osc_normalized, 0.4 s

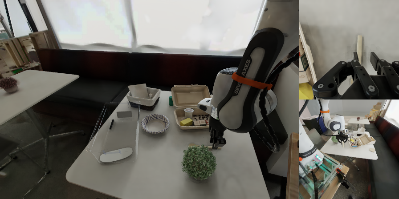R 362 -42 36, -1 0 -100, -59 81 0, 32. Camera 281 454 580, 55 -62 -56, -78 -63 -6

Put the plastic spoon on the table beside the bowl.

[-0.005, 0.001, -0.006, 0.000, 0.000, 0.000, 0.27]
